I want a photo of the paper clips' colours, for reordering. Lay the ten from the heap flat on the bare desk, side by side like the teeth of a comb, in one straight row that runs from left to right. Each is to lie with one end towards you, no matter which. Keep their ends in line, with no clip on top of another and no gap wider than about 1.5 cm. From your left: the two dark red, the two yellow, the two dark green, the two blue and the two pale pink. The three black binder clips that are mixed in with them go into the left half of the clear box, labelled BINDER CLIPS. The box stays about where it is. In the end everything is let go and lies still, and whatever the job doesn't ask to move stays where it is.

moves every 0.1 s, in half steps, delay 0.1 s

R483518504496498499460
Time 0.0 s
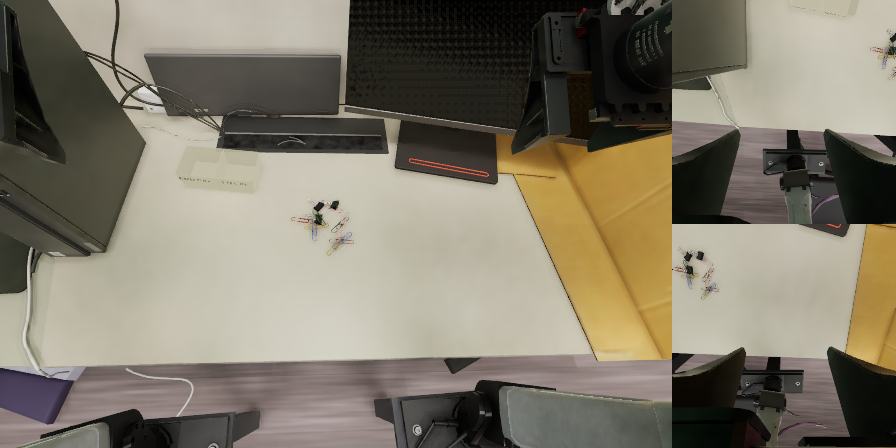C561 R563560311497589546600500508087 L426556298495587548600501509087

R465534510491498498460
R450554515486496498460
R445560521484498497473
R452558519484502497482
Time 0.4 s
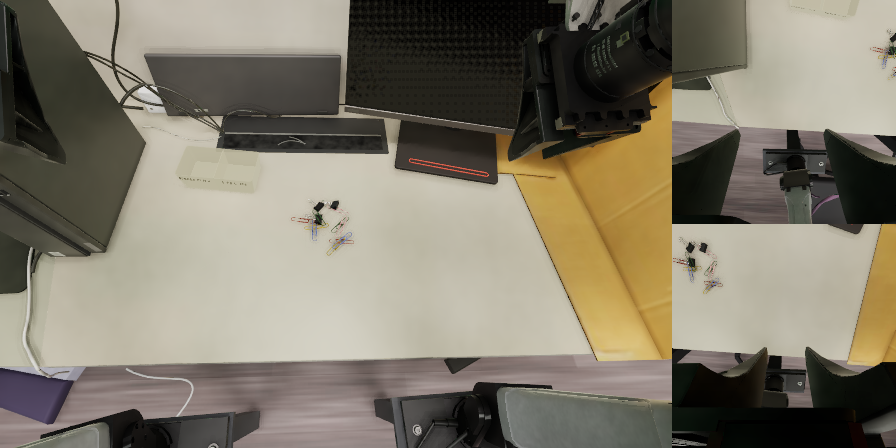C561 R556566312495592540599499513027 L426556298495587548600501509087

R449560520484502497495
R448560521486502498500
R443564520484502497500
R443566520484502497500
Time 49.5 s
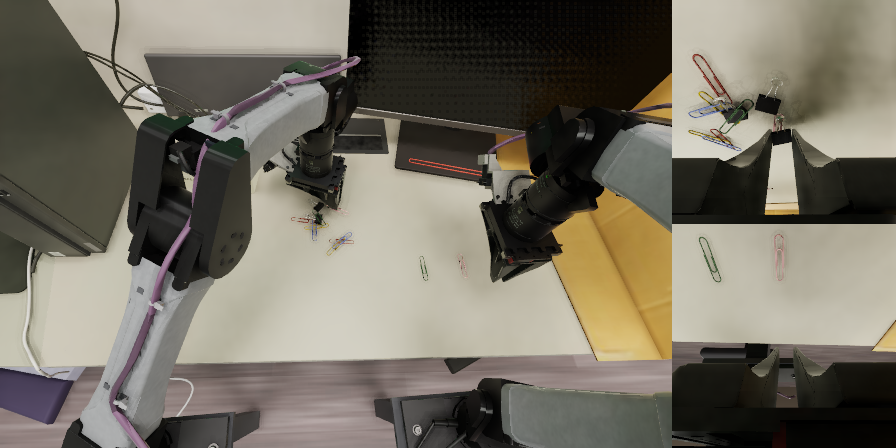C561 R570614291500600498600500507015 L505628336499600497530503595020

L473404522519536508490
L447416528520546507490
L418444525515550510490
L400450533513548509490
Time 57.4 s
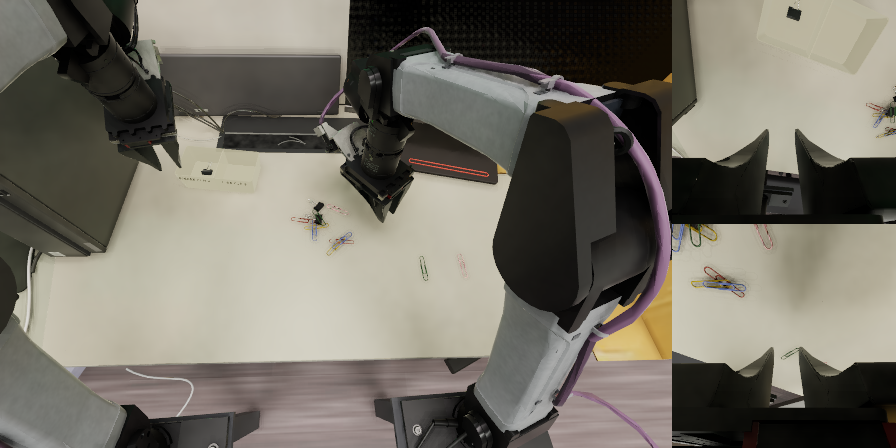C561 R524619324498600497569503573026 L438594327492596528596499528027

R422500541502462501500 L505452441512476508500
R422500541503462500500 L504458443512478508500
R426502540503464500500 L503464447509480508500
R440510533504468498500 L502466454509482508500
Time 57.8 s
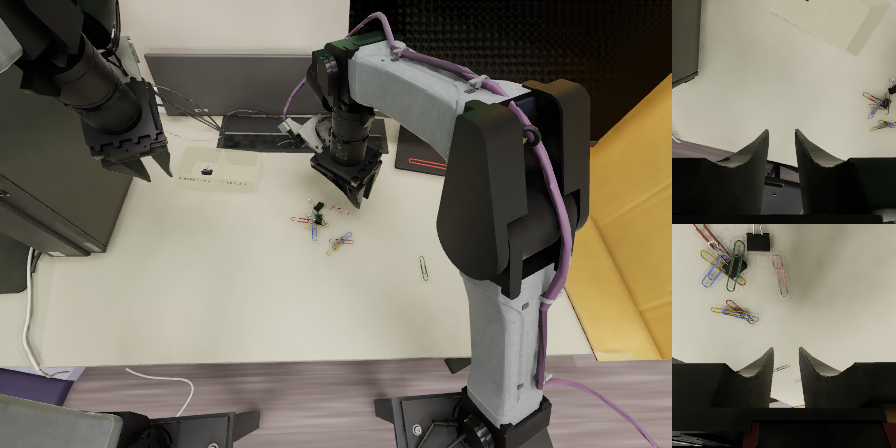C561 R513620331498600497555503583026 L439588318488594533593499537027

R454516526504472495500 L501472462508484507500
R463518518504476495500 L501478464503486505500
R469516515504478495500 L500480469503490505500
R478506510503484497500 L500486479503492505500
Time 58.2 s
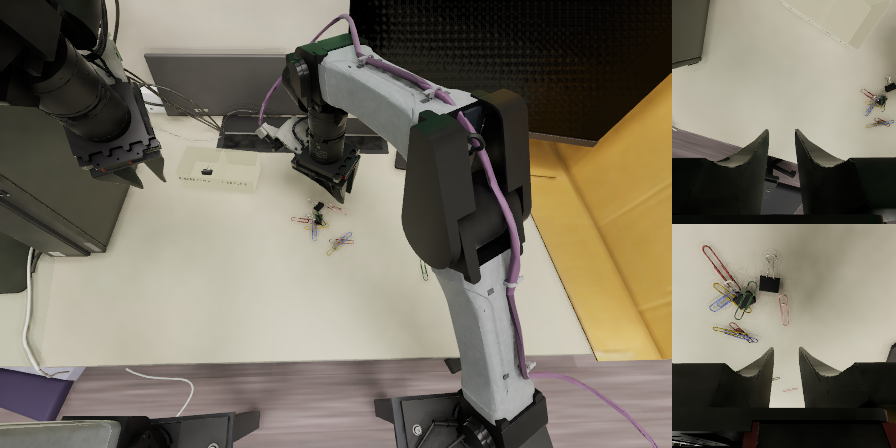C561 R507623334500600498546502589026 L440585314486593534591498542027

R484506507501490498500 L499488483502494507500
R488508505501492498500 L498490487500496506500
R489514501501494498500 L499492489500496506500
R490516499501494498500 L498492490500496506500
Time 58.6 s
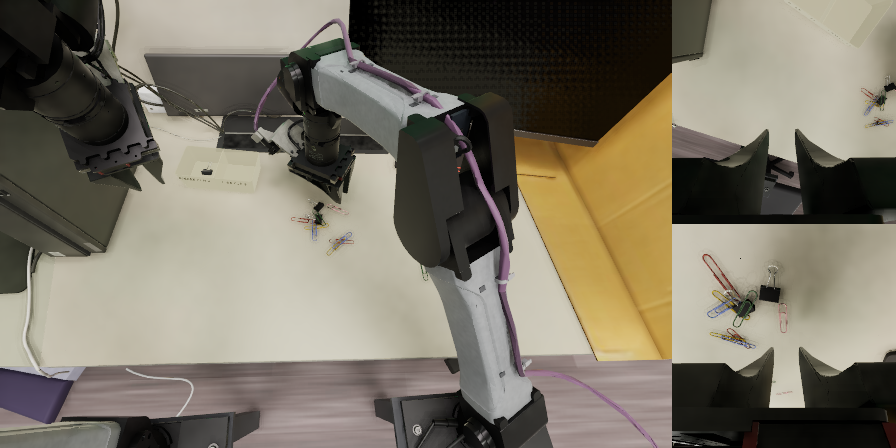C561 R506625335500600498544502590026 L440585313485593535590498543027

R490520499 L498492490500496506500
R492524493498494496500 L498492490500498506500
R494518492497494497500 L498492490500498506500
R494514492497494497500 L498492490500498506500
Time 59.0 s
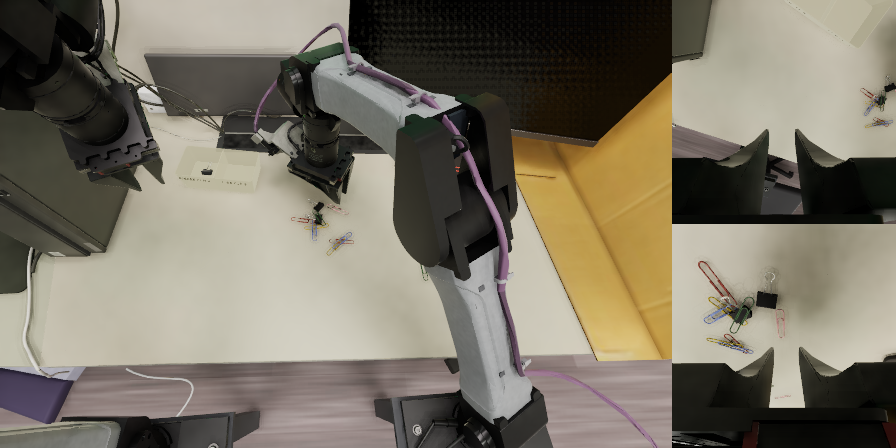C561 R506626336500600499544501590026 L440585313485593535590498543027

R492514493 L498492490500496506500
R491512492 L498492490500496506500
R492512493 L499492492
R492510493 L499492492
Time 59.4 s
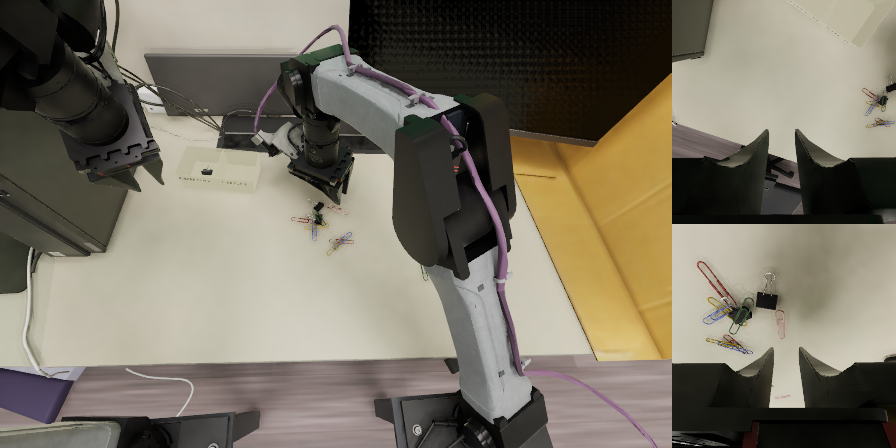C561 R506626336500600499543501590026 L440585313484593534590499543027

R492510493 L499492492
R491510492 L498492493
R492510493 L498492493
R492510493 L498494496
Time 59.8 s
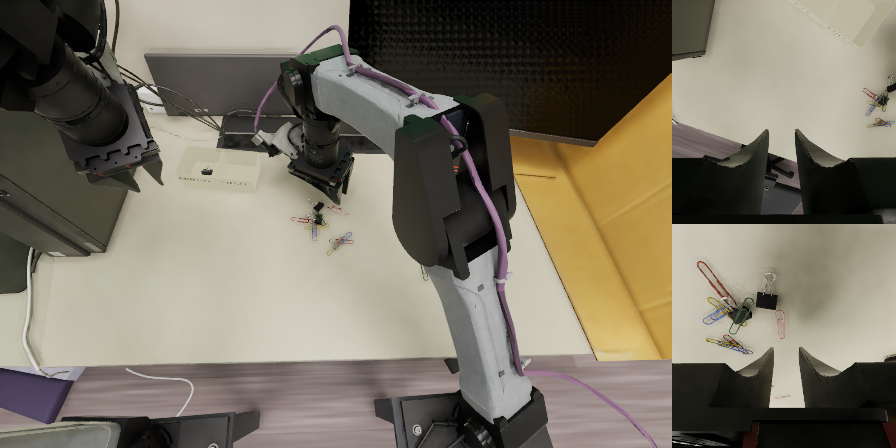C561 R506626336500600499543501590026 L440584312484593534590500544027

R491510492 L500494497
R491510492 L501494496
R492510493 L501494496
R492510493 L500494497
R492510493 L498494496
R492510493 L500494497
R492510493 L500494497
R492510493 L500494497
R494506495 L500494497
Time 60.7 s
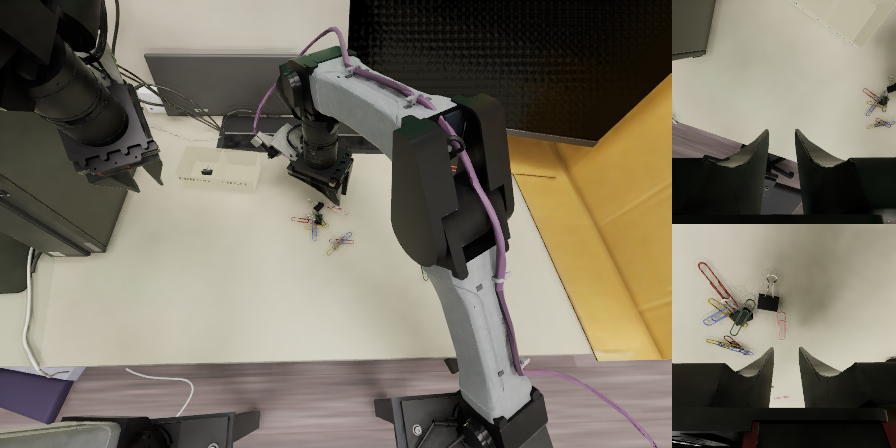C561 R506627335501600498542502591026 L440584312483593534590500544027

R497502497 L500494497
L498494499
L498496499
hold
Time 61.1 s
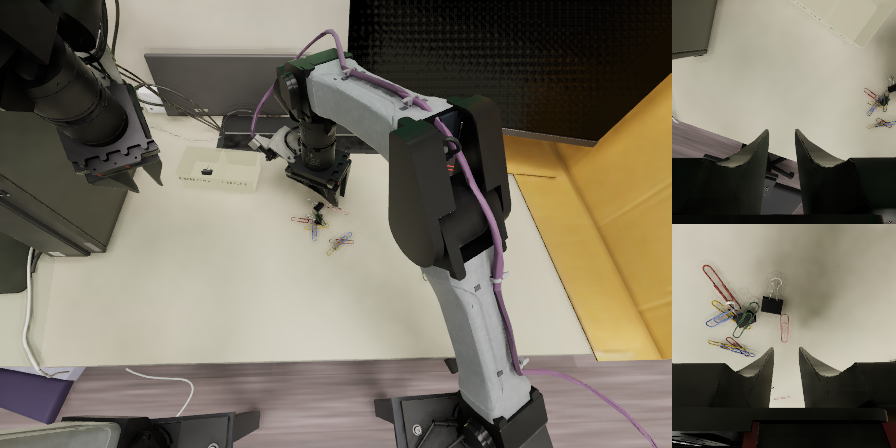C561 R505628335501600498541502591026 L440584312483592534590500544027

hold
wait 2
R500516497
R502528494
R504524493
